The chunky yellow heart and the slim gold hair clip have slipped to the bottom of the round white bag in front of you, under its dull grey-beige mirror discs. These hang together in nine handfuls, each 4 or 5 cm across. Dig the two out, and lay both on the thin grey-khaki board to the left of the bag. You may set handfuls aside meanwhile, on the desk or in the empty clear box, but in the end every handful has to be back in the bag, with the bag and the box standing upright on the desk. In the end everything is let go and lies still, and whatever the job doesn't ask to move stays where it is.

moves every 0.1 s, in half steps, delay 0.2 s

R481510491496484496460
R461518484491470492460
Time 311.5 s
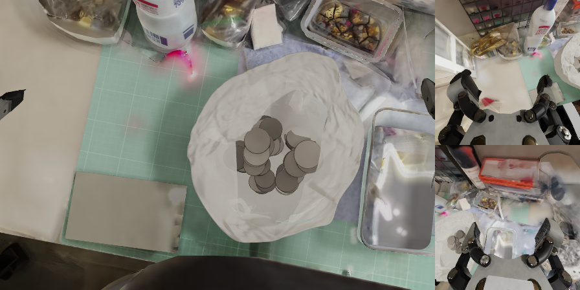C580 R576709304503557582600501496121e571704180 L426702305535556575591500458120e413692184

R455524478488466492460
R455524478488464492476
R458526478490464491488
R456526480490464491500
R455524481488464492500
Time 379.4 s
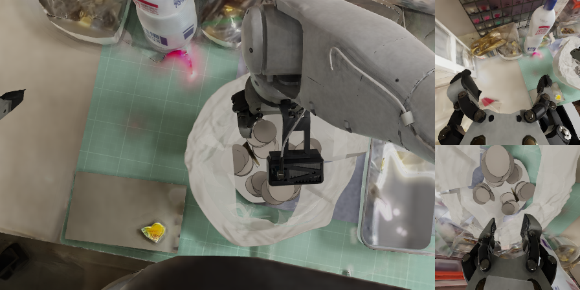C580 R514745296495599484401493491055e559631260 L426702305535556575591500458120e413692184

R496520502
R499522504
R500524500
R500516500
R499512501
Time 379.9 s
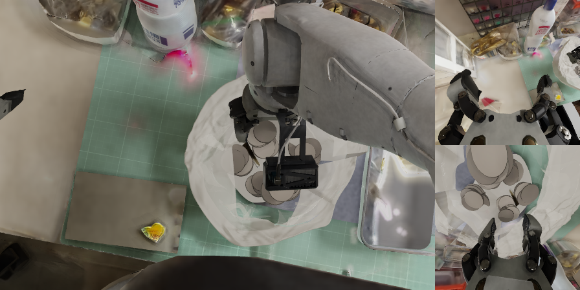C580 R513751296493599485401492492055e558637260 L426702305535556575591500458120e413692184

R499514501
R500516503
R499510501
R499506501
R499508501
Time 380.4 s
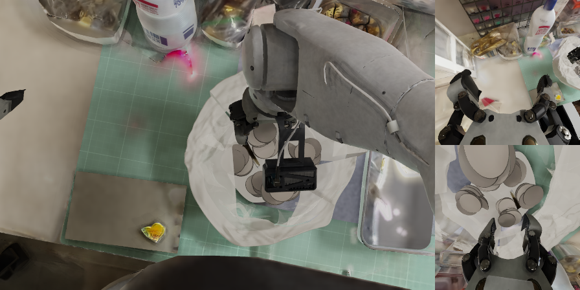C580 R513754296493599485401492492055e558639260 L426702305535556575591500458120e413692184

R500506503
hold
hold
hold
hold
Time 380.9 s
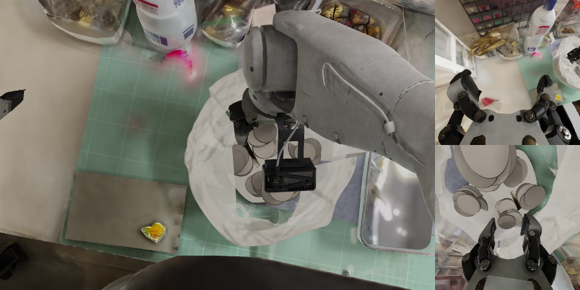C580 R513755296493599485401492491055e557640260 L426702305535556575591500458120e413692184

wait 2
R500500500500500500494
R500500500500500500494
R500500500500500500489
R500500500500500500489
R500500500500500500489
R500500500500500500494
R500478500500500500494
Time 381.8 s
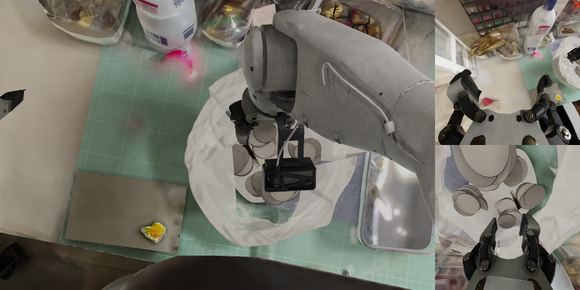C580 R513755296493599485401492491049e558639260 L426702305535556575591500458120e413692184

R500458500500500500494
R510448498500516500504
R518450495500532500500
R524464492501538499500
R521476492501538499500
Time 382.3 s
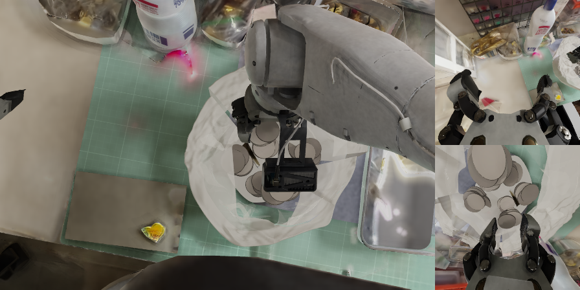C580 R515747295492599486400493503049e562635260 L426702305535556575591500458120e413692184

R521488489500536500500
R519492490500536500500
R521496489500538500500
R519498485500538500500e532494491
R520498486499538499500e524488492
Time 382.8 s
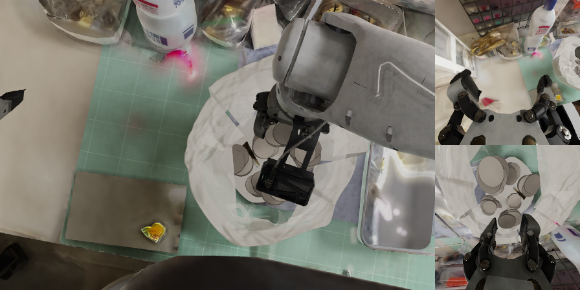C580 R521744293490599490407494536049e574633257 L426702305535556575591500458120e413692184

R525496490500536497500
R526498491500536497500
R522498487499536499500e521486492
R520502486500536500500e512480495
R529502491501536496500
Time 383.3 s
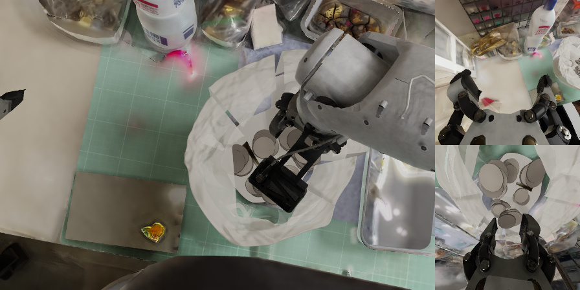C580 R526744290488599493425496566049e581633255 L426702305535556575591500458120e413692184

R525508490500532497500
R518512492499526499500
R514514491499520499500e500494500
R509512492500514500500e496490502
R508508497
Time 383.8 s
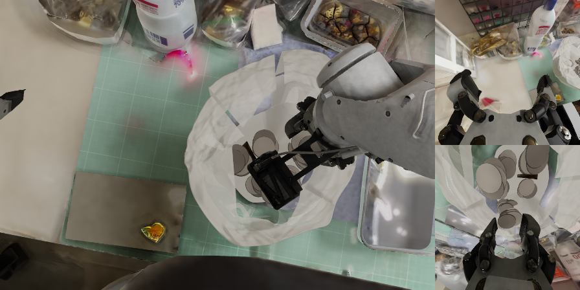C580 R531747289488599496446497584049e584631254 L426702305535556575591500458120e413692184

R503510500
R500512500
R499512499
R500508500
R499504499e490496505
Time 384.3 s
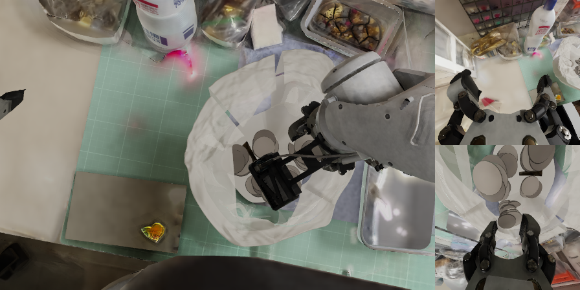C580 R532750288489599497447497585049e583631254 L426702305535556575591500458120e413692184

Re492492503
hold
hold
hold
hold
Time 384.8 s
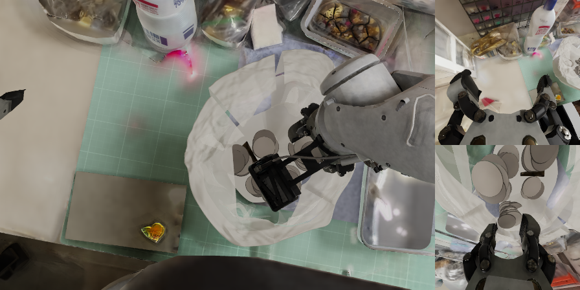C580 R532750288489599497448497585049e582631255 L426702305535556575591500458120e413692184

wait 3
R500500500500500500514
R500500500500500500509
R500470500500500500505
R500440500
R493448507500516503500
R488474508499532504500
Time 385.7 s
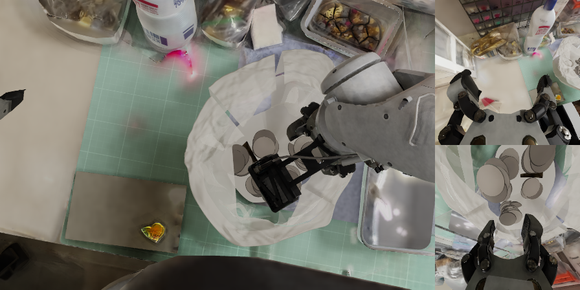C580 R532745287488599496448497585058e583629254 L426702305535556575591500458120e413692184

R486488504497538506500
R483488504497536506500
R485486505496536507500
R483486504496536507500
R486488504497538506500
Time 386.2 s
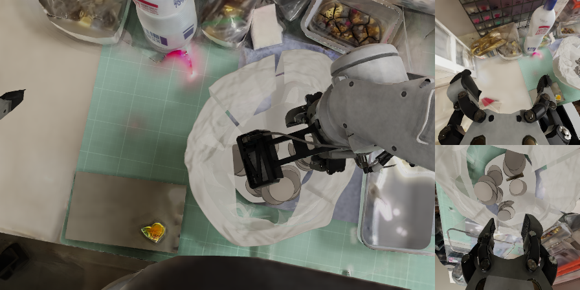C580 R527740289481598498481498598058e585625253 L426702305535556575591500458120e413692184

R483488504497538506500
R485488502497536506500
R485486502498536509500e521514492
R490492499497520506500e517514493
R497500497499506501500
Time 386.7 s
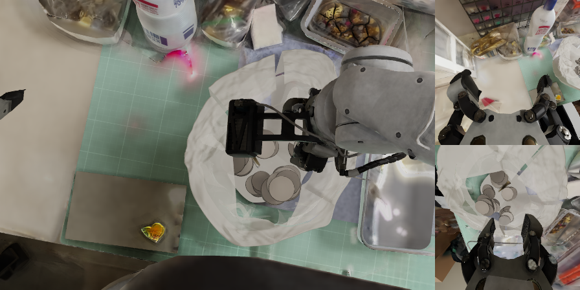C580 R524736290476597504512499599058e587626252 L426702305535556575591500458120e413692184

R500504497
hold
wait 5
R476510503495492493492
R452520505489484488492
R444534509489482488495
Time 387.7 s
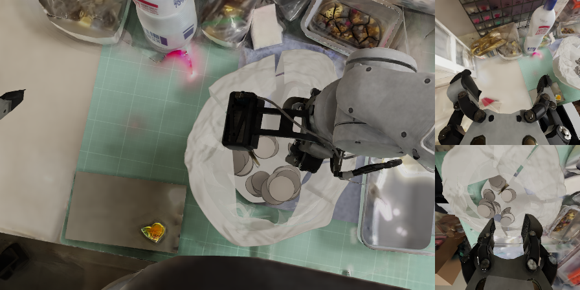C580 R523737290478598502513501599056e586628252 L426702305535556575591500458120e413692184

R457546509492486488500
R478552504494494492500
R494550500
R506542500e499540499
R501530499e503530497
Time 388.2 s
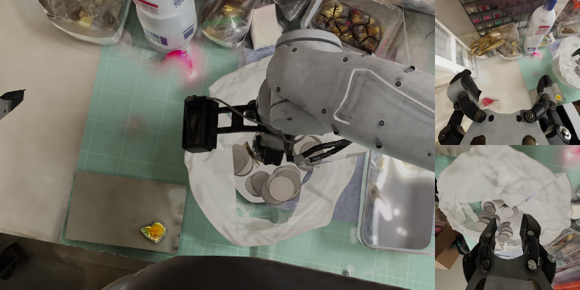C580 R513747291486599494503507600051e572635258 L426702305535556575591500458120e413692184

R499522499
R500520503
R500518500
R503518500
R501516501
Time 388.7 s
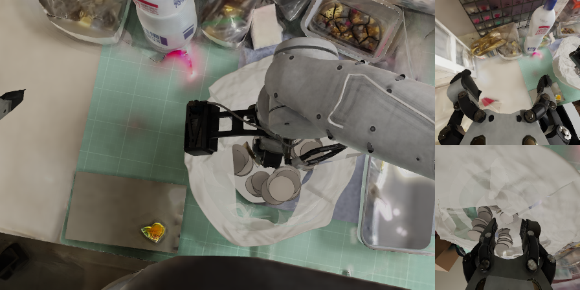C580 R513754291486599493503507600051e571641258 L426702305535556575591500458120e413692184

R501514501
R501514499
R503512500
R503508500
hold
